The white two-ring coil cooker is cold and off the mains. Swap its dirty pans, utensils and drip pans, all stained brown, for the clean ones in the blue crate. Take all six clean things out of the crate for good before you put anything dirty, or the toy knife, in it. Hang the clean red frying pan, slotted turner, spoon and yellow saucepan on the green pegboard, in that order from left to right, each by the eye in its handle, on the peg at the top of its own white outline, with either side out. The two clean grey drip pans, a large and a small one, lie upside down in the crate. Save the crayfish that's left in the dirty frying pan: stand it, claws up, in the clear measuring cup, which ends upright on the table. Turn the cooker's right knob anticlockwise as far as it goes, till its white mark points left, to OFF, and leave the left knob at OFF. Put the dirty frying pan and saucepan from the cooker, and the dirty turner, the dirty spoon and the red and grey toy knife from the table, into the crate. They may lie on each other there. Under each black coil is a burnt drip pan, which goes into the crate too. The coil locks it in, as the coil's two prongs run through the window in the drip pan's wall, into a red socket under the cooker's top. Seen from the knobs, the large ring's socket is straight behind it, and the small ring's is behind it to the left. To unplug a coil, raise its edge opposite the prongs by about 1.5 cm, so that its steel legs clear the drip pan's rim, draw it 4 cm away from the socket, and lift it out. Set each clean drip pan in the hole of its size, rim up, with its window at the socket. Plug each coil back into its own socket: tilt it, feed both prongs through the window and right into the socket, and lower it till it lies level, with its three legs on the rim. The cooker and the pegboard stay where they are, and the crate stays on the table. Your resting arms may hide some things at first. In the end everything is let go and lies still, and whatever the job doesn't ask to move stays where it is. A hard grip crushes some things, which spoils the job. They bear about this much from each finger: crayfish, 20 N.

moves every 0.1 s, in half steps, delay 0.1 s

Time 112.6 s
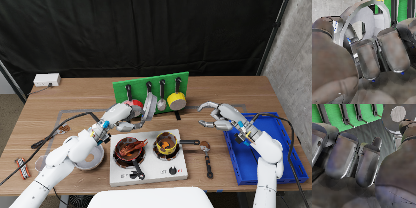C549 R547686392416552517507540409035e581701286 L485694393566571522515458590003e392680280

R526522455524496459500 L402560498515500547499
R527530464524492459500e543482494 L401558508515500547499
R527532469526490458500e546480502 L400558511514500548499
R526534477522490463500 L398558514512500549499
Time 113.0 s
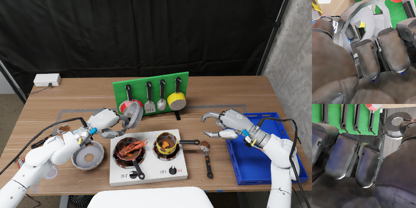C549 R551692384434571524526552418035e588698284 L465706394539587531531456584003e384670278

R523530481519488467500 L399556516509502549499
R522526486515488472500 L399556523505502549499
R520522490511490476500 L399554531505500549499
R515522490511492479500 L398552540504500547499
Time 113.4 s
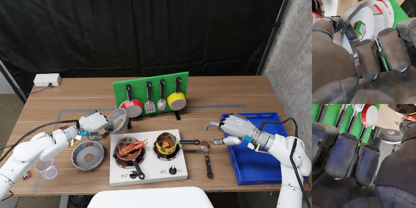C549 R556697380448580528543553427035e596693285 L445718398507593536546465582003e380663280

R512520490509490480500 L398550545501500547499
R514522482507488481500 L396546553500498545499
R513528480506488480500 L397542558499498543499e515510550
R513528480505486478500 L413546553498498534499e518516548
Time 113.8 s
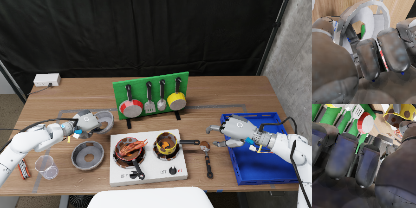C549 R559701379457585531554552434035e608684283 L423729407475590535556483581003e381661287

R514528482506484475500 L428546547498498527499
R520538483505482471500 L454552529499498517499
R523544483506478468500 L479556516500498507499
R529556489503476463500e539432528 L493556504
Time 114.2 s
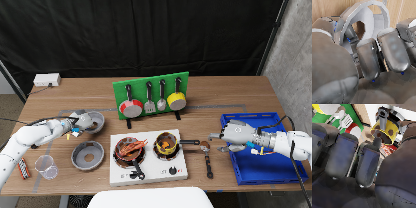C549 R564709376472591531572541444035e616673284 L413739414463586535557491582003e384665294

R533562496500474462500 L497550499
R538572504495474463500 L498532501
R535570511492476465500e512444564 L497518499
R536566515491480468500e508446566 L497506502
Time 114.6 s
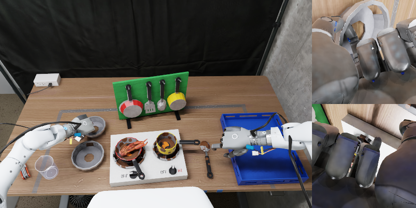C549 R572724377492596526589518458035e620664292 L413746413463586534556492582003e386667295

R542570514490484469500 L497504502
R531554511491488478500
R515532512493490485500e494478544
R503514508496496493500e499480524
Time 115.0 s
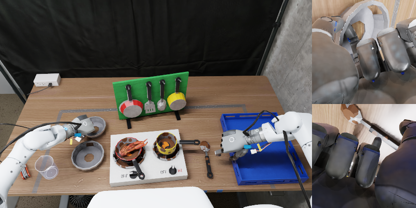C549 R578735379507598520594500466035e620658302 L413747413463586534556492582003e386667295

R504506502
hold
hold
hold
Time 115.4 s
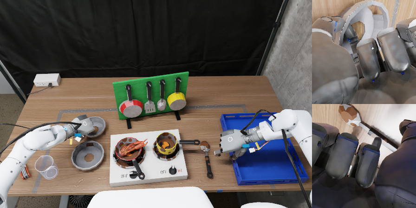C549 R579736379509598519594498466035e620656304 L413747414463586534556492582003e386667295

L500500500500500500517
L500500500500500500517
L500500500500500500510
hold
hold
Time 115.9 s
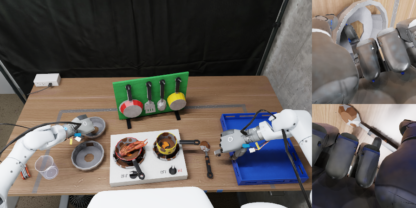C549 R579736379509598519594498466035e619657304 L413747414463586534556491582015e386667295

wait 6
R490504499
R480508498
R455518495
R436526493e497506499
R432532493e498502501
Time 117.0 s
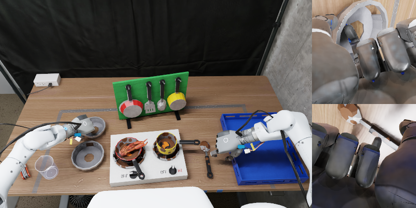C549 R570739379508598519594500465035e618659305 L413747414463586534556491582015e386667295

R450542491
R462544496
R472542501
R489534502e498500508
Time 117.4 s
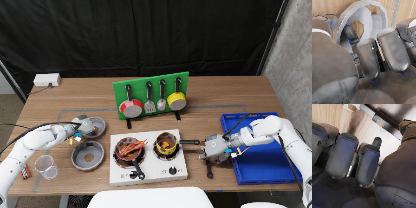C549 R563747378510598519594498466035e617661306 L413747414463586534556491582016e386667295

R495522503e503490508
R504512502
R503504501
hold
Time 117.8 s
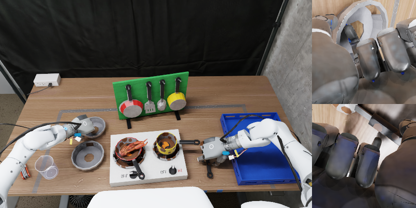C549 R563750379509598519594498466035e616661307 L413747414463586534556491582016e386667295

hold
R501502502
R501506502
R498508501
R497508499
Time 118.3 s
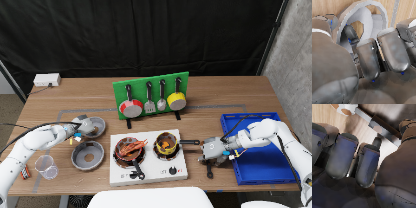C549 R563751379509598519594498466035e616661307 L413747414463586534556491582016e386667295

R497508499e504492500
R499508498e504490500
R502504499500500500466
R500500500500500500466
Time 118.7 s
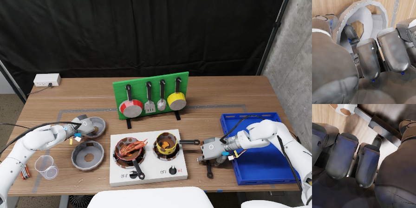C549 R563752379509598519594499466016e617660308 L413747414463586534556491582016e386667295

R500500500500500500486
R500500500500500500486
R500500500500500500486
R500488500 L499488498
R500476500 L499476498
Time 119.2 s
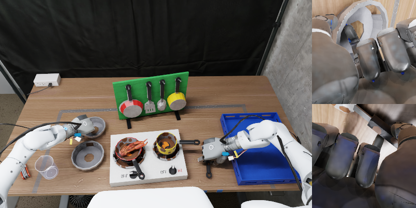C549 R563752379509598519594498465016e617659307 L413746413463586534556492582016e386667295

R508456509503504501490 L499452498
R514440519504508500490 L499436498500498500500
R540440541511520498490 L483448492501488494517
R559446557516532499490 L468468482501478487517
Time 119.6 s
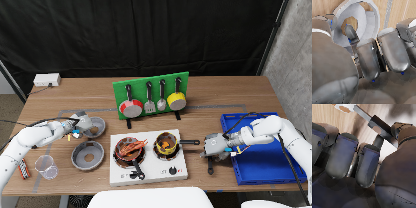C549 R565741383509597521591501458016e620655305 L413736412464587533553490584025e383664291

R578462567516542499490 L445498469500468481508
R582474567513546499490 L433512462500460477500
R582486567509548499490 L426518457498456475500
R582492567507548500490 L427518456497456476500
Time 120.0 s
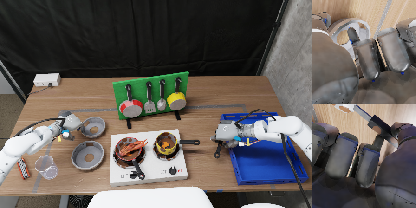C549 R580734398516595527573507432016e623650299 L401736406472593524526483595032e380662281

R579498566504548502490e495526489 L427514456497456476500
R578498567502548503490e491540496 L428510458498456475500
R570498570500550507490 L426508457498456475500e506516442
R571500571498550508490 L428508458497456473500e510522444
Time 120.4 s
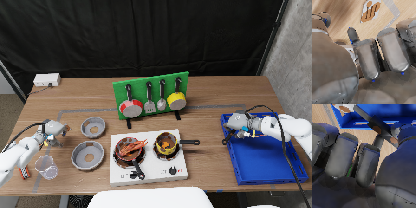C549 R596734411523595520545508411016e622654299 L387738399484597515492483598032e380662270

R568508571494548509490 L428504460499456472500
R566510572492548510490 L424500462500456474500
R553520566493542511490 L425502460500454474500
R543526558495534510490 L426500461500454474500
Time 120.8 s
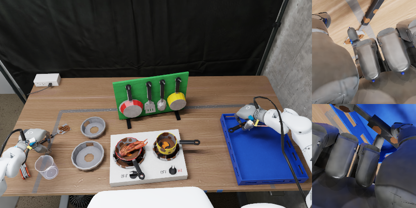C549 R610737424522597507512505401016e617661306 L372739391500599512458489590032e382666261

R524542535494520506490 L433498464500458474500
R513550520498510504490 L435496468500460477500
R501550509 L452496476501470483500
R498546501 L467494485501480487500
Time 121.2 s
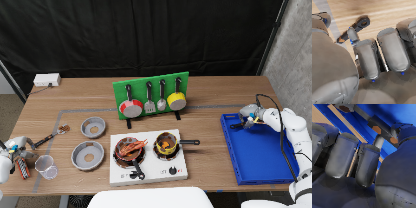C549 R614747429519598503502502400016e611665313 L360740384513598514434498575032e385670255

R496528500 L487494494500490493500
R497516502 L493496500
R498506504
hold
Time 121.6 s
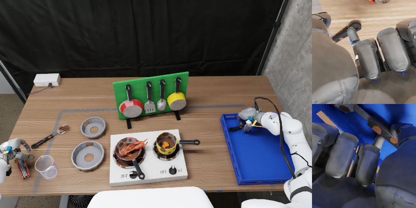C549 R614751429519598503502502400016e610666314 L358739383515598514431500572032e386671254

hold
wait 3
R500500500500500500514
R500500500500500500514
R500500500500500500510
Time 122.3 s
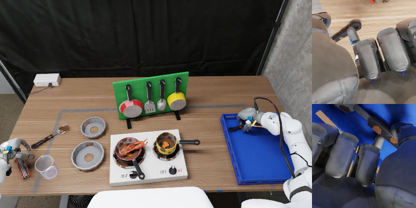C549 R614751429519598503502502400024e609666315 L358739383515598514431500572032e386671254

hold
hold
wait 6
L499502513
L497506525
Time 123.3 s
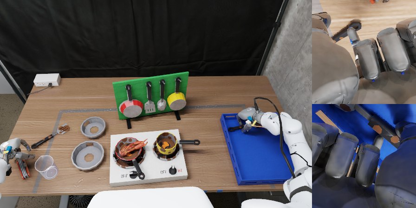C549 R614751429519598503502502400025e609666315 L358739384515598514431500572032e386671256

L495512548
L495518567
L496520576
L496524576
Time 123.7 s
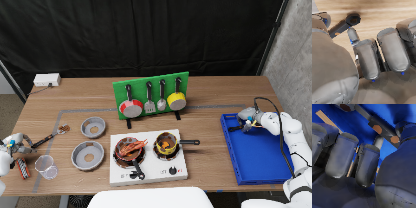C549 R614751429519598503502502400025e609666315 L357743395515598514431501572032e386673266

L498530558
L505536542501502502500
L506534520
L507528507
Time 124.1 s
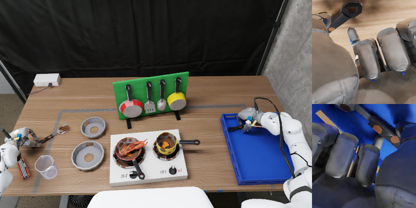C549 R614751429519598503502502400025e609666315 L357749404515598515431500573032e388676276

L502514503
L503506501
hold
hold
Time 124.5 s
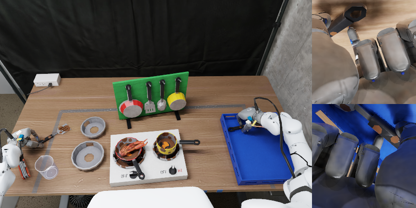C549 R614751429519598503502502400025e609666315 L357750404515598515431500573032e389677278

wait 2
L499506498
L499510498
L499512498
L502510499
L500506500499500498467
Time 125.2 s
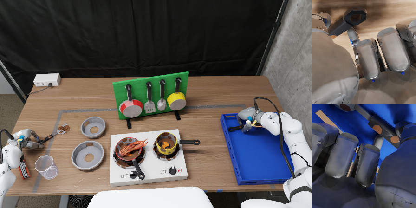C549 R614751429519598503502502400025e609666315 L357752404515598514431500573032e389677278

L500504500499500498467
L500502500500500500489
L500500500500500500489
L500500500500500500489
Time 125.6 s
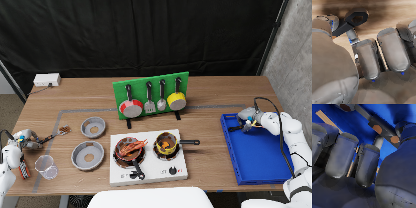C549 R614751429519598503502502400025e610666314 L357752404515598514431500573014e389677278

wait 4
R500488500 L500488500
R499476498 L500478500
R497452499 L501452502
R497436499 L504432502
R478428491506498501521 L528428504504504502490
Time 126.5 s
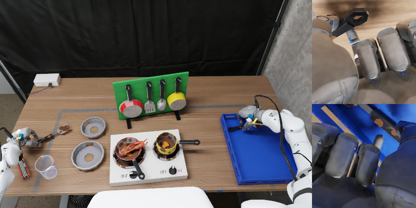C549 R612743428519598502502502400025e613664311 L358745404515598513431501573014e388675276

R457432480508496505521 L553436505505508504490
R427446459508492509510 L591452502507514503490
R412454447509490511500 L611462504508516505490
R402458439507490512500 L624468502507518503490
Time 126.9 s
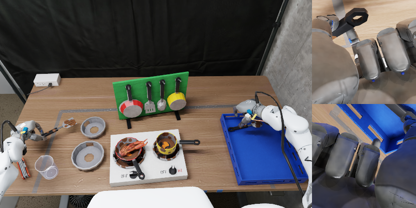C549 R599729423512599510505509401045e618662300 L374734405513598516437496577014e387674270

R400460438507490515500 L628468500507518503490
R398458439508490516500 L628468500507518503490
R398458439508492516500 L630468501507518503490
R398458439508494516500e503518441 L631468502507518503490
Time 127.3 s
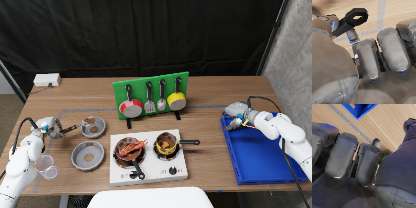C549 R579720412499599516509516402045e622660288 L398728405513597519447490584014e388676268

R398456439506494517500e495530444 L631468502508518502490e502502511
R397454442506496520500 L633468504509518504490e503504517
R397450444506496520500 L630470504508518505490
R396452443504496521500 L634474503507520503490
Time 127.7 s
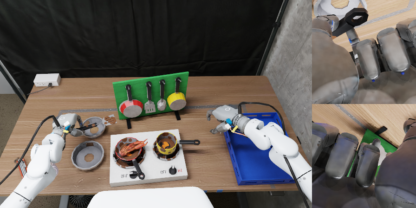C549 R558710401486597521510522403045e621665278 L423722406512597523457484589014e389678271

R396452443504496521500 L635472505508518502490
R396452443503496519500 L635470505508518502490
R393450442503496519500 L637468504507520503490
R396456452502496518500 L633464504507518503490
